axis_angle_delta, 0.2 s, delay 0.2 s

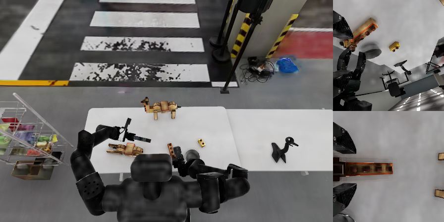R 339 -137 78, 58 14 -80, 23 -97 -1, 54. L 428 50 188, -12 -94 -33, -42 -25 87, 58. Camera -94 -38 1429, 53 -4 -85, -4 -100 2

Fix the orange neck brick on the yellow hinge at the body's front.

right position: 5.0 1.0 -1.6; rotation: -0.26 0.97 0.00 7.0; gripper: 5.6
left position: 0.0 0.0 0.0; gripper: 5.9
